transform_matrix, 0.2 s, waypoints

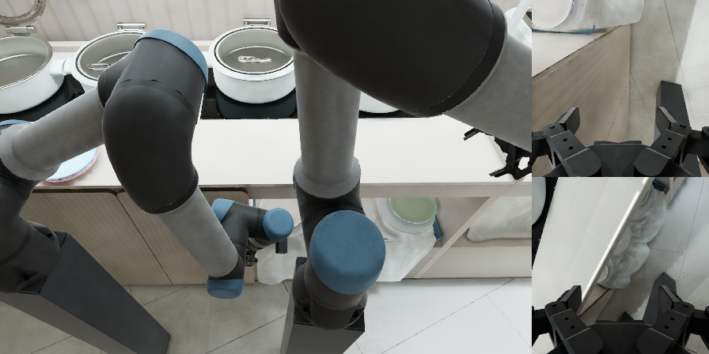R 275 -633 767, 28 21 -94, -75 -56 -35, 85. L 211 -110 354, 22 37 -90, -96 -9 -27, 85. Camera -243 -224 1323, 59 6 -80, 10 -99 0
right matrix: 0.601 -0.750 0.276 0.275 -0.799 -0.564 0.208 -0.633 -0.001 -0.345 -0.938 0.767; gripper: 0.085
left matrix: 0.177 -0.959 0.220 0.211 -0.927 -0.087 0.366 -0.110 -0.332 -0.269 -0.904 0.354; gripper: 0.085

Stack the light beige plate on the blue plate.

right matrix: 0.601 -0.750 0.276 0.275 -0.799 -0.564 0.208 -0.633 -0.001 -0.346 -0.938 0.767
left matrix: 0.107 -0.941 0.320 0.277 -0.977 -0.040 0.208 -0.181 -0.183 -0.335 -0.924 0.266
